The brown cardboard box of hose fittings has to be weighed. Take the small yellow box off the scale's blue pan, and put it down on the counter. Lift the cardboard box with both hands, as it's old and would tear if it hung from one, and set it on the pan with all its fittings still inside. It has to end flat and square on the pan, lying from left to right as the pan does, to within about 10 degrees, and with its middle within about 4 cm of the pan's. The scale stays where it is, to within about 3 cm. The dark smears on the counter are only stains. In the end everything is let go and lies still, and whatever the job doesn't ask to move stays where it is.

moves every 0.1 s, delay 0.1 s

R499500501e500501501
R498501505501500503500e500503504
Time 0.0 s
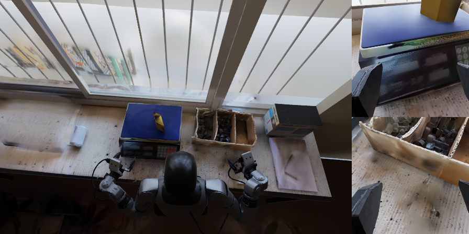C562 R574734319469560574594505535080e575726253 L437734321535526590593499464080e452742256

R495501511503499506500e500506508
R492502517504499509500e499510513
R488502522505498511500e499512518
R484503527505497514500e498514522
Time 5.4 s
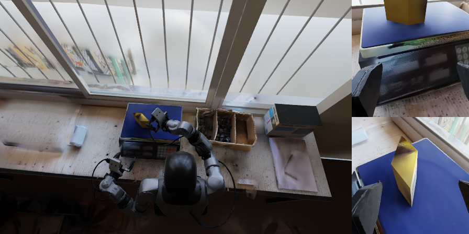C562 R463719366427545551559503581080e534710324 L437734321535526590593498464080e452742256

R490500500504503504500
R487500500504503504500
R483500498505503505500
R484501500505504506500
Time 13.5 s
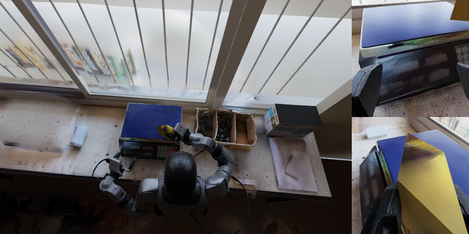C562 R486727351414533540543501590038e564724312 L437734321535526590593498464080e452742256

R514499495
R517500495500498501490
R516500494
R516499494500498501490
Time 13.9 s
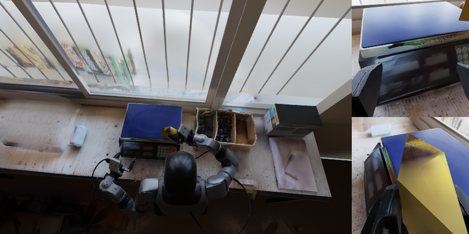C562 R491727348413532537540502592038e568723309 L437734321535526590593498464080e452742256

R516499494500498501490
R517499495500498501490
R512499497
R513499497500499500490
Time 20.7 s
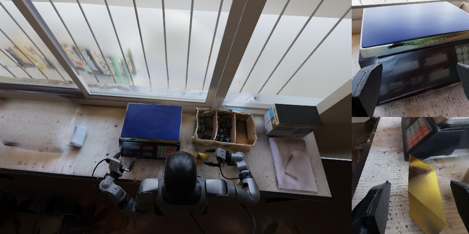C562 R538750322407534515517503598061e584720272 L437734321535526590593498464080e452742256

R499488505501510495493
R499490507500513493494
R499491505499512492494e507472494
R498491506500510494500e505477498
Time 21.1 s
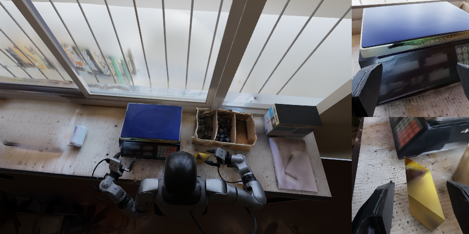C562 R538748322413542526530503595053e586712268 L437734321535526590593498464080e452742256

R499494505500506497500
R500496504501503499500
R501498504
R501498503
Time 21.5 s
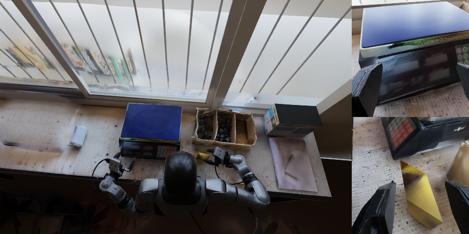C562 R537746323416545531535502593051e587707267 L437734321535526590593498464080e452742256

R501499502
R502499502
R502499501
R501500501
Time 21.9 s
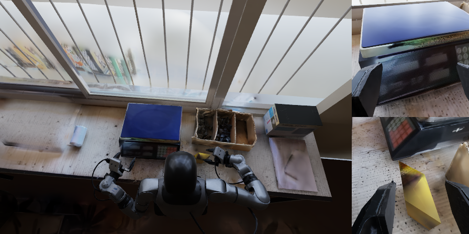C562 R537746324417545531536502593051e587707267 L437734321535526590593498464080e452742256

hold
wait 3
R502501504500502500500e500501501
R509501517501509499500e500504503
R519501535502518499500e499507506
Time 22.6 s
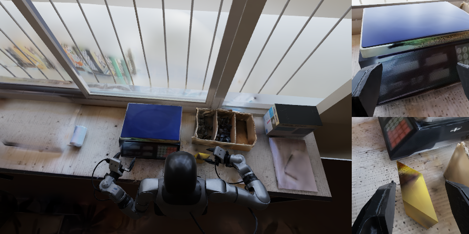C562 R538746325418546533538501593051e587707268 L437734321535526590593498464080e452742256

R530500552502527498500e499510510
R542500563502535498500e499513514
R553501566500540498500e498514517
R562501564498544499500e497514520
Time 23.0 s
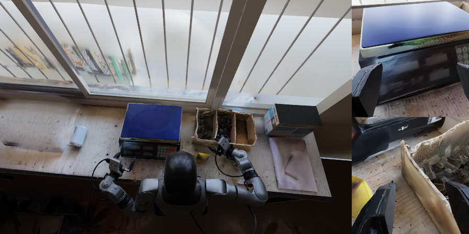C562 R549745344435546560566496575051e587711272 L437734321535526590593498464080e452742256

R566501558496545500500e496512523
R565503548494544501500e495511526
R560505538491541501500e494509527
R552507527489536502500e493506528
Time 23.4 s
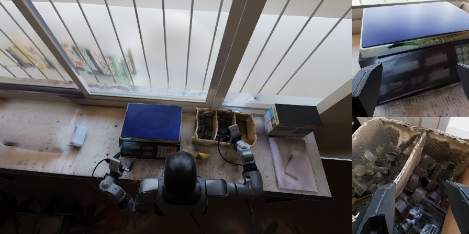C562 R574744367480549585597498524051e586715282 L437734321535526590593498464080e452742256

R542509517488531502500e493503526
R532510509488525501500e493502523
R521508504489519501500e493501520
R514505502491513501500e494499516
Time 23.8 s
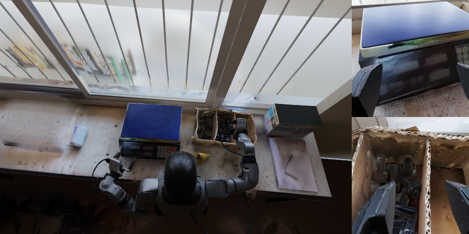C562 R586747372506560580600501492051e584716290 L437734321535526590593498464080e452742256

R508502501494508500500e496499511
R503500501497504500500e498499506
hold
R499497502
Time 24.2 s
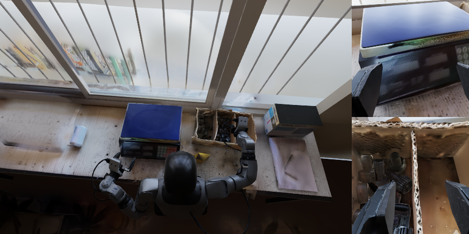C562 R589748372511566575599501484051e583716293 L437734321535526590593498464080e452742256

R499496503
R498495503
R499496502
R499498501
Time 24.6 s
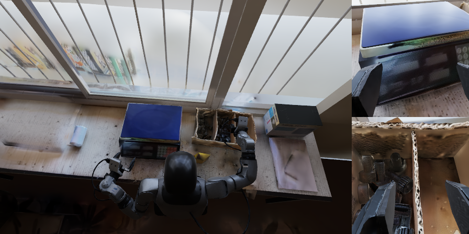C562 R588748372511565575599501484051e583716293 L437734321535526590593498464080e452742256

R499498501
R500498501
L501500501e500500501
L502499506502501498500e500501503
L505499512503502496500e499503507
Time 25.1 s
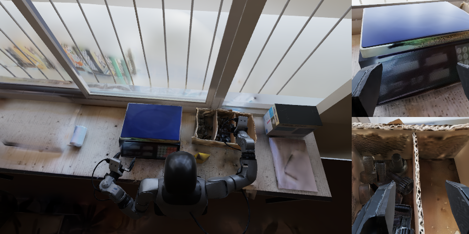C562 R588747372511565575599501485051e583716294 L437734322535525590593498464080e452742256

L508498519505503494500e498504511
L512497525507504492500e498505514
L516497531508506490500e498506517
L520495535508507489500e498506521
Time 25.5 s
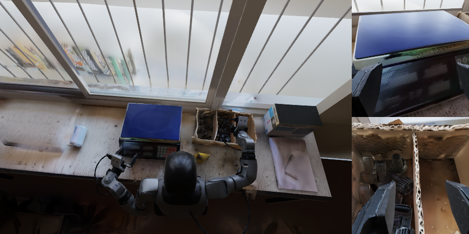C562 R588747372511565575599501485051e583716294 L440733328539518590592495461080e452743260

L525493539508508487500e497506524
L531491542508509486500e498506527
L537490544507510486500e499505529
L543488545506511486500e499504531
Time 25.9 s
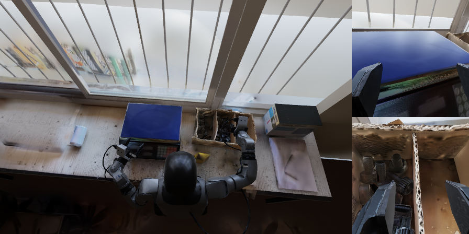C562 R588747372511565575599501485051e583716294 L449731342548503588587486453080e451746269

L548487544504512486500e500502533
L554486543503512487500e501500535
L560486540501513489500e501498536
L565487536499513491500e502495536
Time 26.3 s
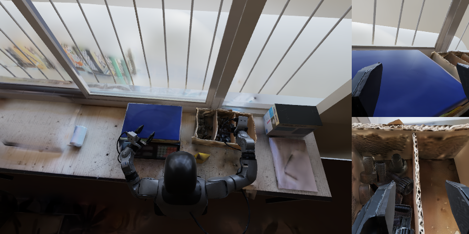C562 R588747372511565575599501485051e583716294 L465726358557491581578476442080e452746281

L568489531497514494500e502493537
L570491526495513496500e503491536
L570494520494512500500e504488536
L569498515493511503500e505486534
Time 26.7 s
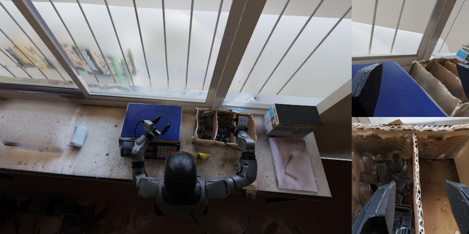C562 R588747372511565575599501485051e583716294 L488722368568490573568470433080e453744294

L566503511493510506500e506484533
L561508507492508509500e506483531
L555512504493506512500e506482529
L548515502494504514500e506481527
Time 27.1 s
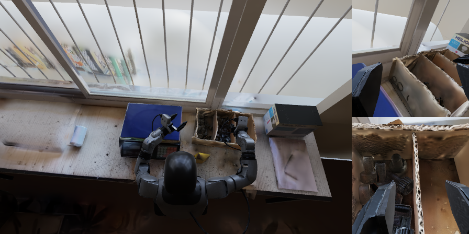C562 R588747372511565575599501485051e583716294 L510724372575503566564470429080e455739305

L540517502495502515500e506480524
L531518502496500516500e506480522
L523517503497498517500e506480520
L516516504499497516500e506481517
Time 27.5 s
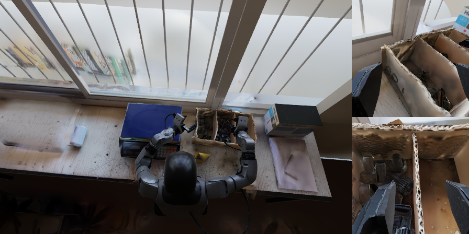C562 R588747372511565575599501485051e583716294 L523732372573522564568480429080e457732313

L509514505500496515500e505482515
L504512506501496514500e504484512
L502507507501496512500e504485511
L500503508502496510500e504487509
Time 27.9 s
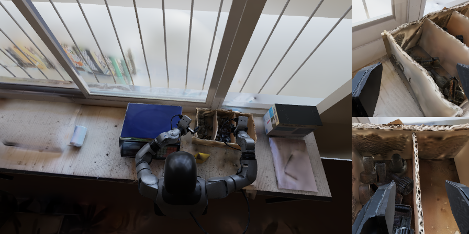C562 R588747372511565575599501485051e583716294 L526739372565537566573494432080e458727317

L499499507502496507500e503489507
L499496506503497504500e502492505
L500492506e501494503
L501489506
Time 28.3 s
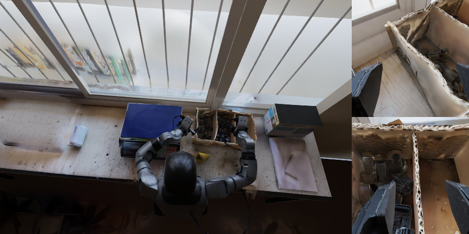C562 R588747372511565575599501485051e583716294 L525742372559543568575501434080e459725319

L501487506
L501487506502500498500
L501487506502500498500
L501490504
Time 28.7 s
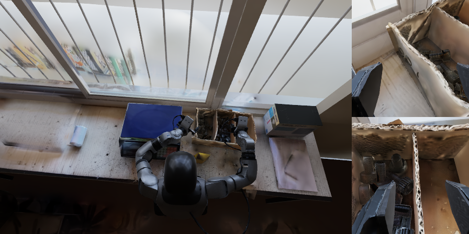C562 R588747372511565575599501485051e583716294 L525742373559542569575502434080e459724320

L501493503
L501495502
L500497501
hold
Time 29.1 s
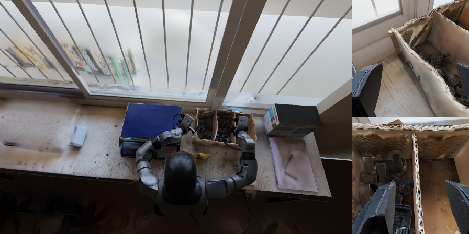C562 R588747372511565575599501485051e583716294 L525740374559541570576502435080e459723320

hold
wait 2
L503504503497493503492
L507508506494486505492
L508511508491481507488
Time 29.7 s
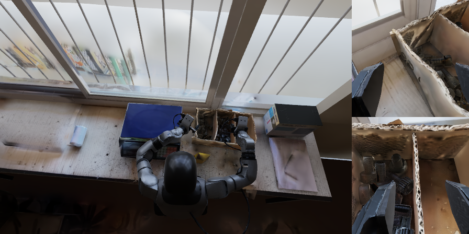C562 R588747372511565575599501485051e583716294 L527739375556542571578502438075e462723321

L504514510489479507491
L502514510488478507488
L502515510488478506491
L503515509488479506490
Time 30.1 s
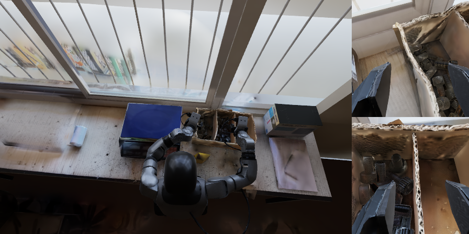C562 R588747372511565575599501485051e583716294 L531742377535554576591501458059e475721322

L503515509488479505493
R500506501 L499517507492485504495
R500512502 L494520505496492503500
R500517503 L494519503500497502500
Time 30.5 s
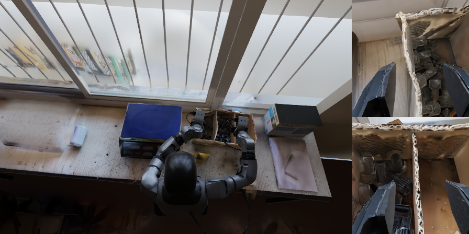C562 R588748372511565576599502484051e582716294 L534746380517564574597500477050e487716322

R499520502 L498517502
R500515501 L500512501502501503500
R500514500499499499495 L500511500502501503500
R500514500499499499495 L500512500501501503500
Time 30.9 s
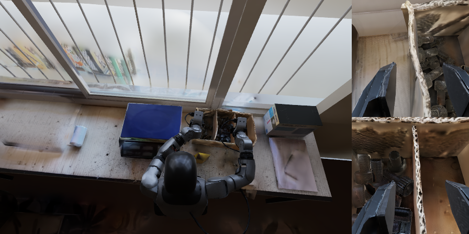C562 R588752374511564576599502484050e581718294 L532751381516565575598500480049e488718321

R499516501 L500514500501501503500
R499516501 L500513500501501503500
R499514501 L499511501502501503500
R499512501 L499511500502501503500
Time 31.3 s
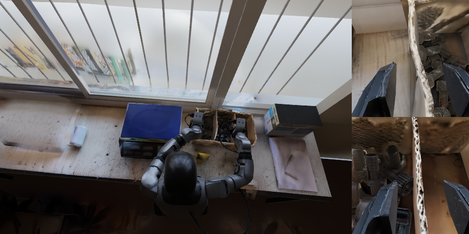C562 R589757374511565575599501484047e580720295 L533754381516565574598500480049e489718320

R498509500 L499509500502501503500
R498505501500499500482 L500506499501502503479
R498503500500499500482 L500504499501502503479
R498503499499499500491 L500503499501502503490
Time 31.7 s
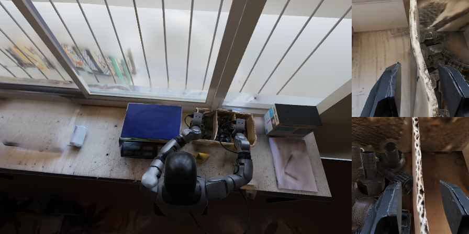C562 R589759374511565576599501484034e580721295 L532756381516565574598500480034e489719320

R497502500 L500502499502501503500
R497503500 L500502499502501503500
R498502500
R499501500500499500471 L501500499501501501472
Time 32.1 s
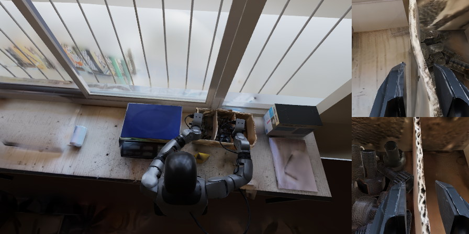C562 R588759374511565575599501485029e580721295 L532757381515564575598502479029e489719320

R499501500500500500471 L501500499500501500472
R500500500500500500486 L501500499500501500486
L505500497
R498500500 L505499497
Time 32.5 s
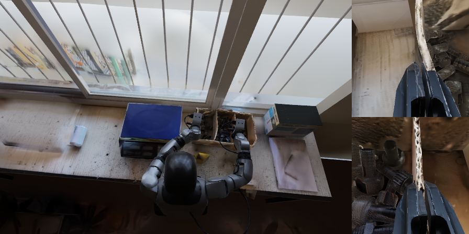C562 R589759374511565575599500485004e580721295 L531757382513564575598503480003e489719320

L505499498
L504500498
L504500498
R498494499 L504493498
R498488499 L503487497
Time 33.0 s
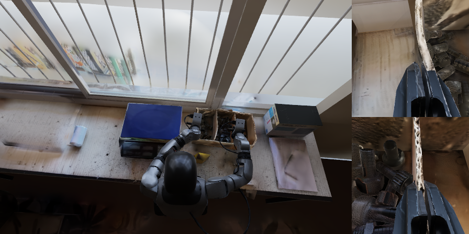C562 R589759374511565575599500485004e580721295 L531757382514564575598503480003e488719320

R498483499 L503482497
R498478501 L504478498
R499479503503499500498 L505479500
R499483505504499500498 L505482501503500498498
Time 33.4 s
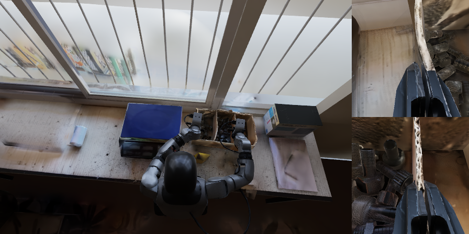C562 R588757372511568573599500485004e581719294 L530754380513566574598504479003e487719321

R499487505504499500498 L505487502503500498498
R500489505503499500498 L505488503503500498498
R500490505503499500498 L505490503
R500490505503499500498 L505490502
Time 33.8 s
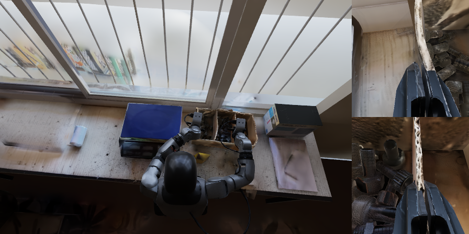C562 R588756372511567573599500485004e581719294 L530753380513566574598504479003e487719321

R500491505503500500498 L505491502
R499492504 L504492502
R499494503 L503494501
R499496502 L503497500
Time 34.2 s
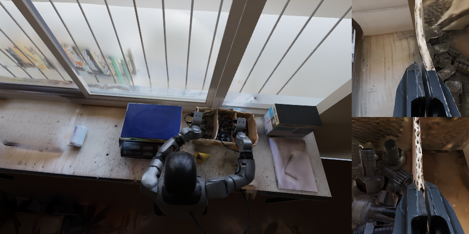C562 R589754373511566574599500485004e581718294 L531751381513565575598504480003e487718321

R498497502 L503498500
R498498502 L503499500
R498498502 L503498500
R498498502 L503499500
R498498502 L503499499
R498499501 L503499499
R498499501 L503499499
R498499502 L503499499
R498499501 L502499500
R498499501 L502499500
R498499501 L503499499
R497493501 L501493499
R496487501501498501498 L500487499
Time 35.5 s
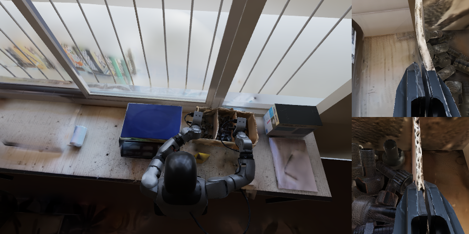C562 R589753373511566575599500485004e581718294 L531751381513564575598504480003e487718321

R494483501 L499483498
R494482501 L498483498
R493483500 L497484498
R494483500500498501498 L498483497
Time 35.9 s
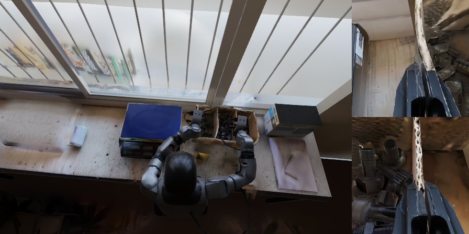C562 R588748373511565575599500486004e582716295 L530745381513564576598504480003e486717322

R494483500 L498483497499500500498
R494485500 L499486498
R492486500500498500498 L497487498
R490486501500497501498 L495486498
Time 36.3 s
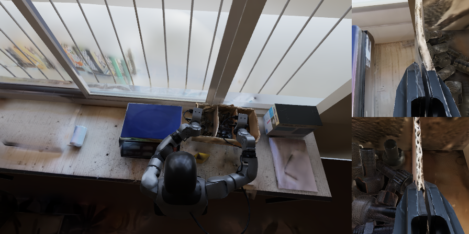C562 R587743373510565575599500486004e583714296 L529740381512564576598504481003e485715323

R489484501501497501498 L493485498
R489484501500497501498 L494485498
R488484501500497501498 L494485498499500499498
R488485501500496501498 L493485499
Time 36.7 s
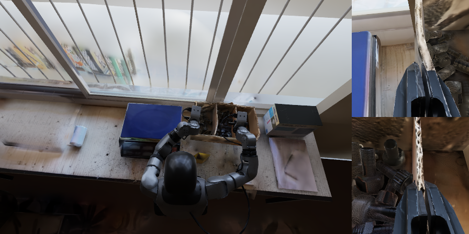C562 R584737374509565575599499488004e583712297 L526734381512564576598504482003e483713324

R488486500500496502498 L493486498
R489487500500497502498 L494488499
R486489501500497502498 L492489499
R484490501500496502498 L489490499499500500498
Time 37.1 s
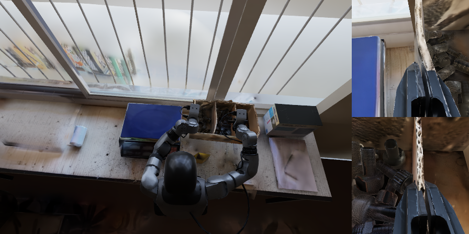C562 R582732374508565576599499490004e582709299 L524729381511564576598503483003e482711325

R482490502500496502498 L488490499
R481490501500495502498 L487490500
R480490501499495502498 L486491500
R480490501499495502498 L486491500
